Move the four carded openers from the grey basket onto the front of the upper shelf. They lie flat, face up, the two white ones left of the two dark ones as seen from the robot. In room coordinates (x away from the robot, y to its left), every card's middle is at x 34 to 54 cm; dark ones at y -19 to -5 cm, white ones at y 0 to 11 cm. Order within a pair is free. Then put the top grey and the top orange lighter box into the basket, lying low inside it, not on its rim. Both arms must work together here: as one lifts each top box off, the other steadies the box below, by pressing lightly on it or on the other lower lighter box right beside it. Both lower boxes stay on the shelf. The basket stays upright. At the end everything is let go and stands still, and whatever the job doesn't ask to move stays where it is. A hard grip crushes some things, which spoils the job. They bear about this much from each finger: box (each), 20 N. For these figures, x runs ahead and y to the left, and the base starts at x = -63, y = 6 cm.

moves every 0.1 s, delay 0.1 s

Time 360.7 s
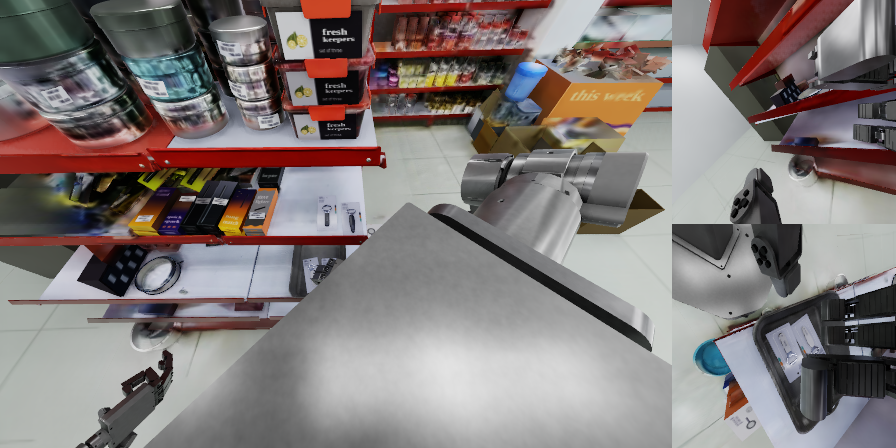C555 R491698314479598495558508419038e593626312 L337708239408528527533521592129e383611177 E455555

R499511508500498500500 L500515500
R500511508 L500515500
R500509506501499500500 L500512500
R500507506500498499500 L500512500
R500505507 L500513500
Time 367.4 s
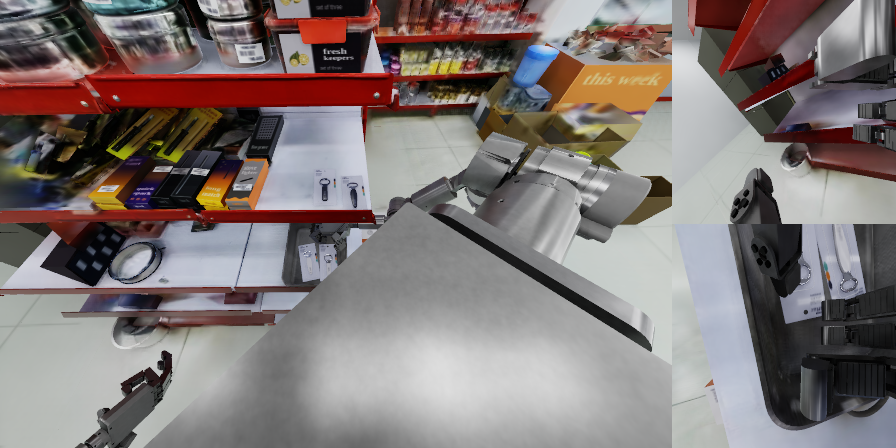C554 R488689361503599487574489434038e590603356 L333707243408528528534522592129e379610180 E455555

R499506511499498494500
R499506513500497495500
R499503510501498497500e495499503
R499507504502497496500e496503499
R500513501503496494500
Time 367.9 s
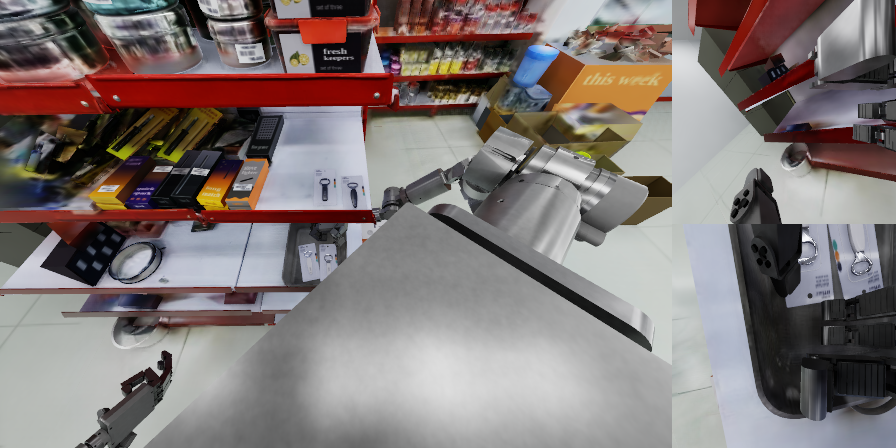C554 R489692366513598487575482437038e586600359 L334707243408528528534522592129e379610180 E455555

R500509501502498496500
R499505499
R499506497
R500504492
R500501488
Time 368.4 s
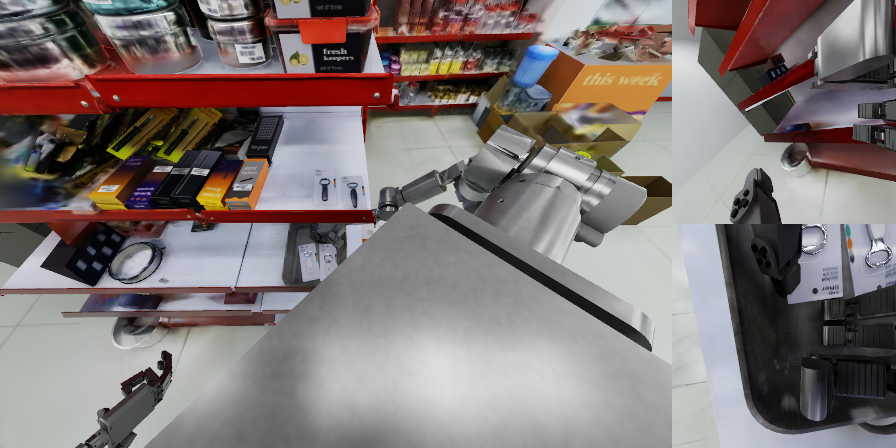C554 R488695366517598490576481438038e584602359 L334707243408528528534522592129e379610180 E455555

R500501485
R500501490
R501501492
R500501492
R500501490
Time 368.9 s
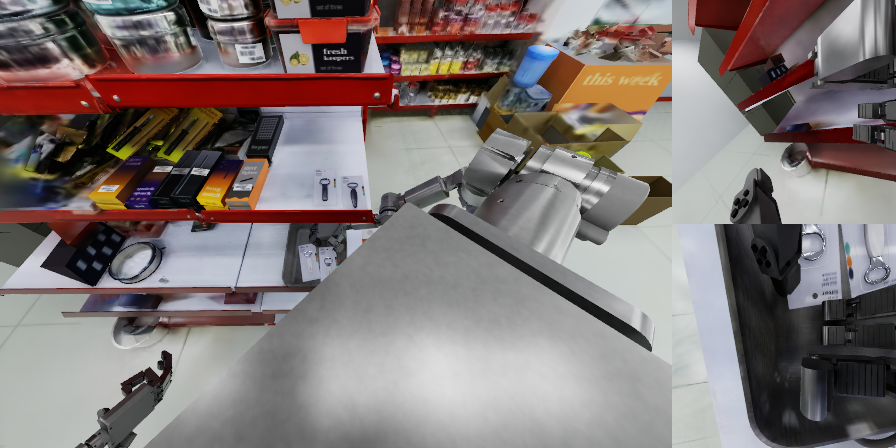C554 R488695361517598491576481438038e587605355 L334707243408528528534522592129e379610180 E455555

R500501490
R501502489
R501501489
R501501491
R501502492
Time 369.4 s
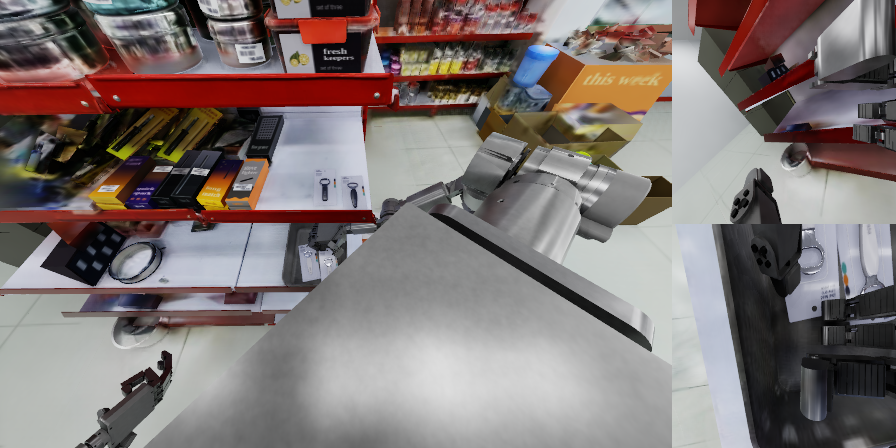C554 R488695356516598491576482438038e589607352 L334707243408528528534522592129e379610180 E455555

R501502491
R500501491
R500501492
R501502493
R501502494
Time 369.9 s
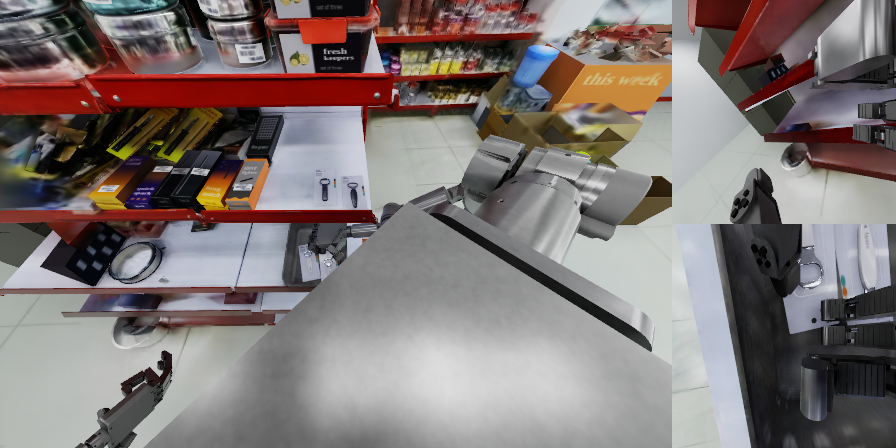C554 R487694353516598491576482438038e590609349 L334707243408528528534522592129e379610180 E455555

R500501495
R501501495
R501502495
R501502495
R501501495
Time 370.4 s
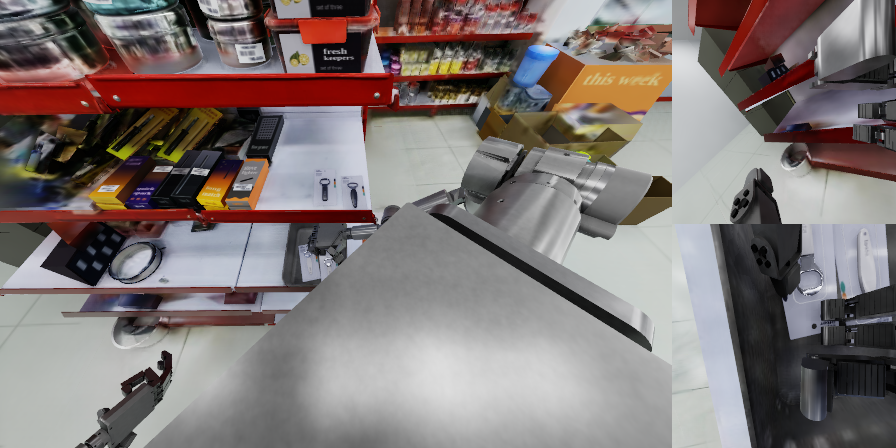C554 R487694351516598491576482438038e591610347 L334707243408528528534522592129e379610180 E455555

R501502495
R500502496
R500501496
R501502495
R501502496
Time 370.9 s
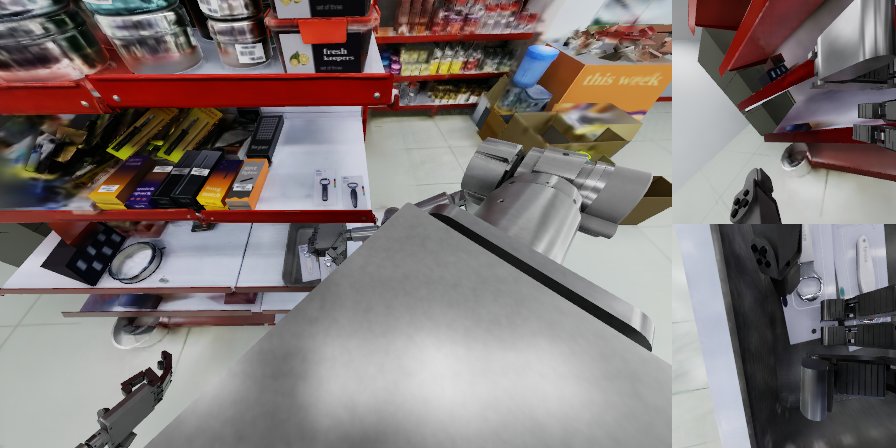C554 R487694349516598492576482438037e592611346 L334707243408528528534522592129e379610180 E455555

R501501497
R501502496
R501502495
R501501496
R501502496
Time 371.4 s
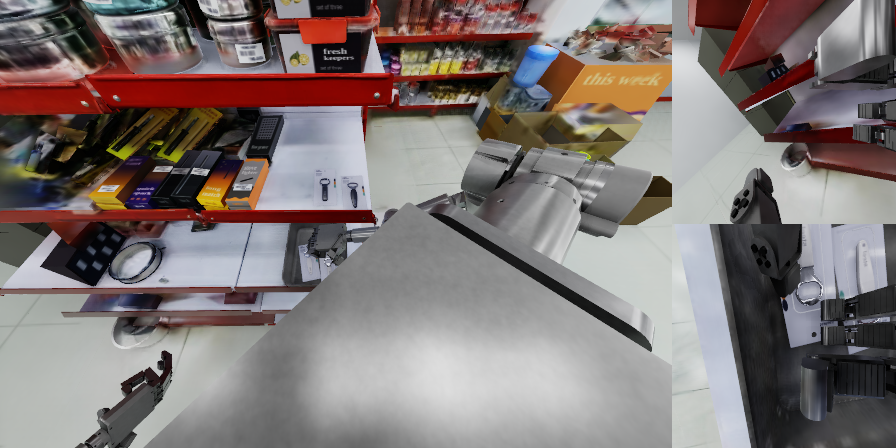C554 R487694348516598492576482437037e592612344 L334707243408528528534522592129e379610180 E455555

R501502496
R501501497
R501502498
R500502498
R500501498
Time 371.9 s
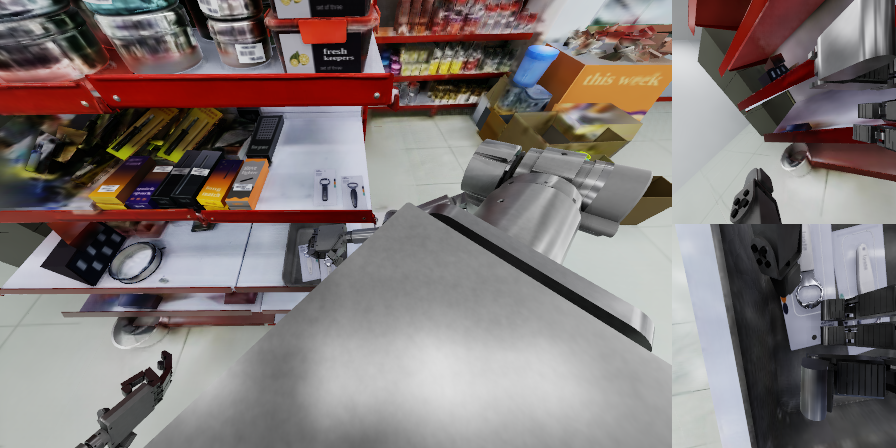C554 R487694347516598491576482437037e592612344 L334707243408528528534522592129e379610180 E455555

R501502499
R501502499
R501501498
R501501498
R501502499
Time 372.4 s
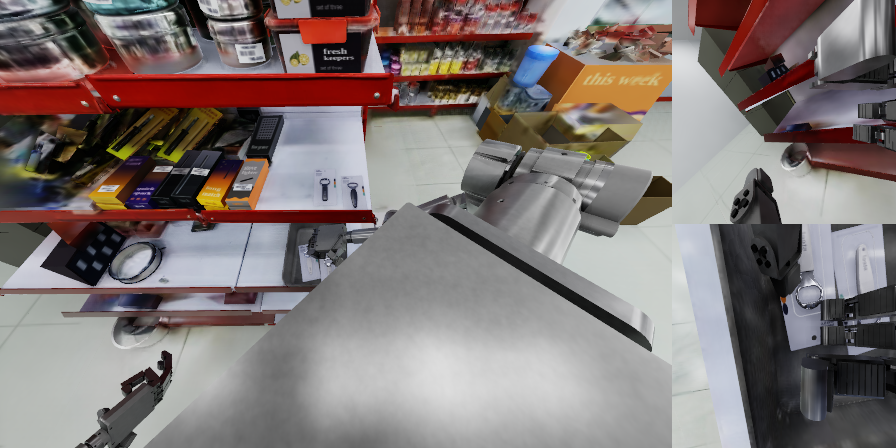C554 R487694347516598491576482438037e592612344 L334707243408528528534522592129e379610180 E455555

R501502499
R501501499
R501502499
R501502498
R500501498
R501501500
R501501501
R501501502
R501500502
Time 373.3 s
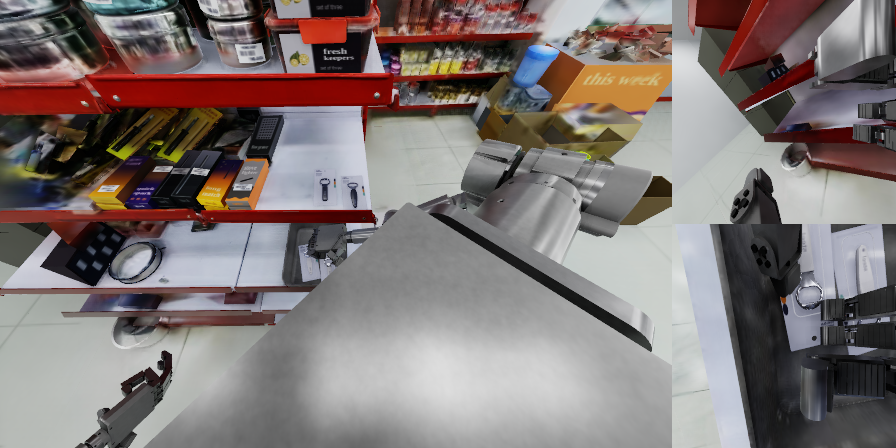C554 R487694347516598491576482438037e592612344 L334707243408528528534522592129e379610180 E455555

R500499503
R500499504
R501494502500503504500
R502489499499506509500
R502489497498507510500
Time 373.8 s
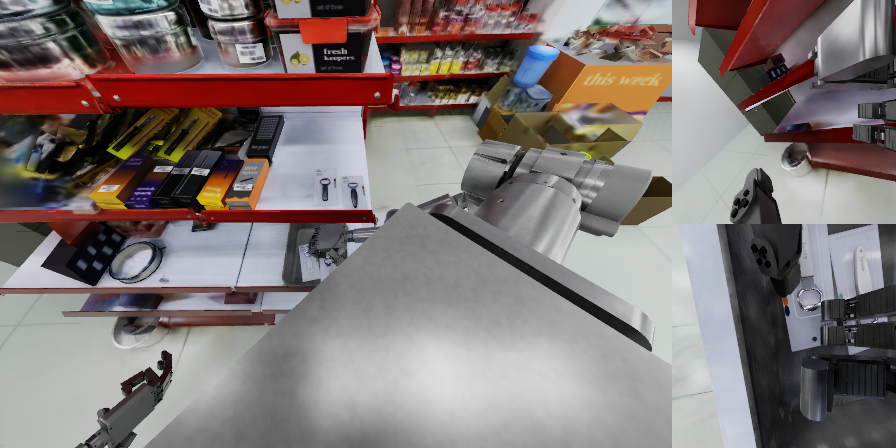C554 R488693347512599489575483436038e594612343 L334707243408528528534522592129e379610180 E455555

R502489498499508510500
R502490494500506507500
R500492489500504504500
R500492488500503504500
R501492489501503504500
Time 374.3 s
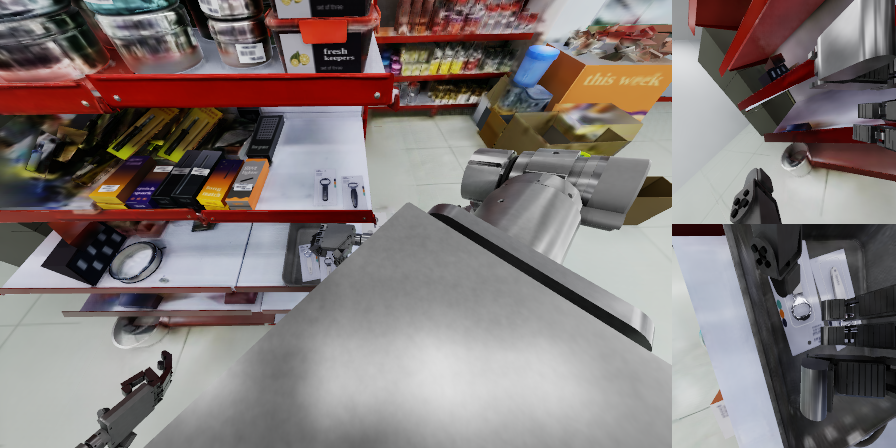C554 R489687344498599488569493428038e600614335 L334707243408528528534522592129e379610181 E455555

R501493490501503503500
R500494488500503503500
R500493489501503504500
R500492489501504504500
R500492489501504503500
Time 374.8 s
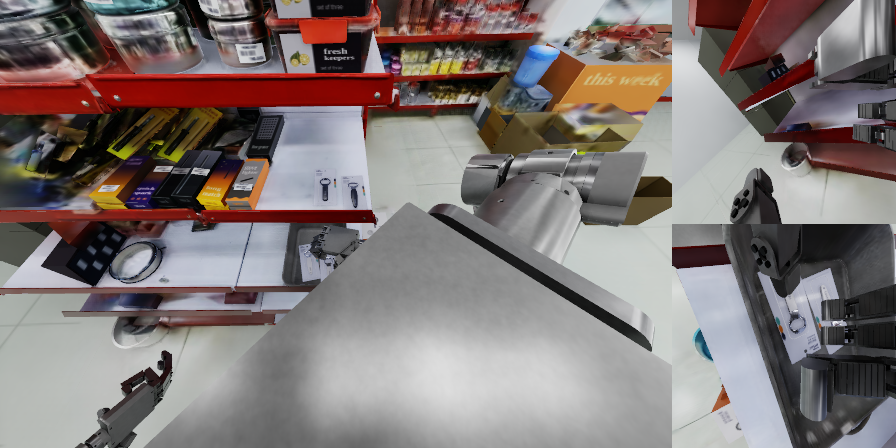C554 R489683338490599490565499424038e603616326 L334707243408528528534522592129e379610181 E455555

R500493489500503503500
R500495489501503503500
R500496488503504502500
R500495486504504502500
R500495486503504502500
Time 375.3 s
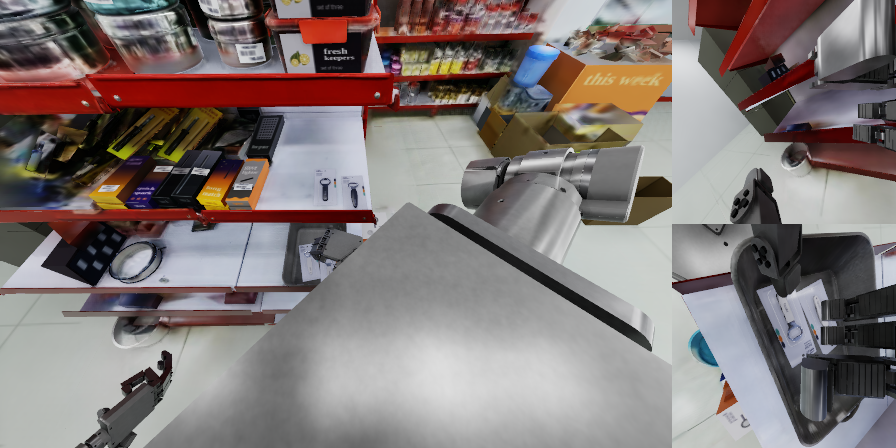C554 R489679333484599495560506420038e605618316 L334707243408528528534522592129e379610181 E455555

R500496487503504502500
R500498492502502501500
R499497491502502501500
R500496488503504502500
R500496489503504502500
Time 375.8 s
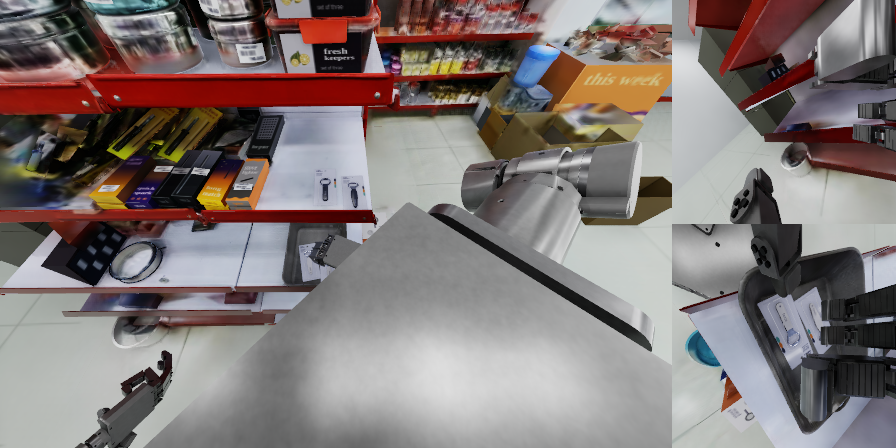C554 R489676327481598502554512417038e605620306 L334707243408528528534522592129e379610181 E455555

R499497490503503502500
R499497490503503502500
R500497491502503501500
R500498493501502501500e497502502
R500498494502502501500e497503505
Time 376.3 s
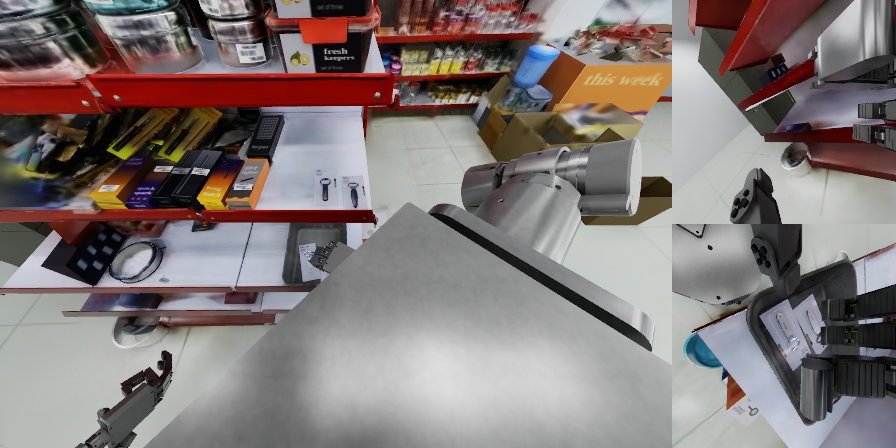C554 R489674321479597508549518415038e603621298 L334707243408528528534522592129e379610181 E455555

R500498494
R500499494501501501500
R500499495502502501500
R500499496
R499499495501501501500e497502502
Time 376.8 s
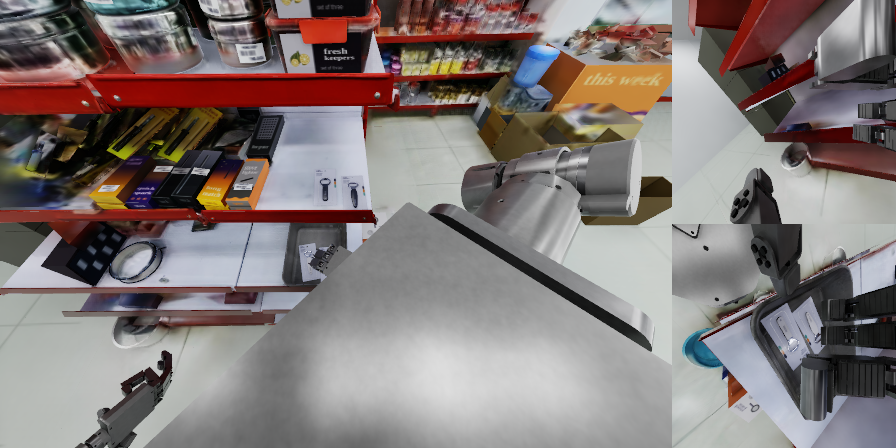C554 R489673319478597512546521414038e602622298 L334707243408528528534522592129e379610181 E455555

R499499496e496503504
R500499497501501500500
R500499497
R500499497501501501500
R500500497
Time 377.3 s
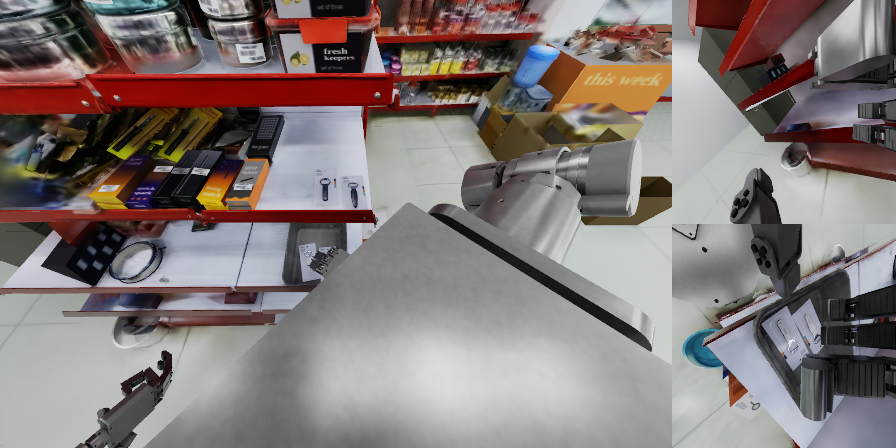C554 R489673317477596515544524414038e601622297 L334707243408528528534522592129e379610181 E455555

R500500498e497503505
R500500498500501500500e497503506
R500500498
R500499499501501501500
R500499498
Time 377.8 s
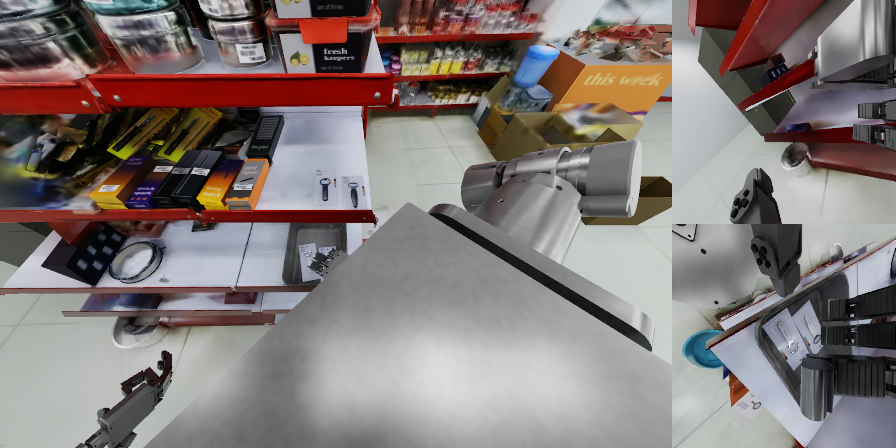C554 R489672316477596516543525413038e600623298 L334707243408528528534522592129e379610181 E455555

R500500498
R500500498501501500500
R500500497
R500500497e497502502
Re497502504
